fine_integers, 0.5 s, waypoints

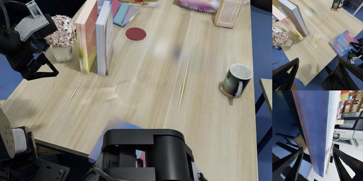R 77 -27 8, 88 -20 -43, 42 -10 90, 78. L 190 252 245, 49 -42 -76, -64 -77 1, 98. Camera -230 -61 696, 66 12 -75, 26 -96 8
7672,-2726,846,16628,13237,8424,7759,19007,25237,24506,25761,-9335,9405,9776

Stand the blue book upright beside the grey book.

9579,-3165,3613,16363,13477,8449,1385,18994,25270,24481,25793,-9339,9377,9794
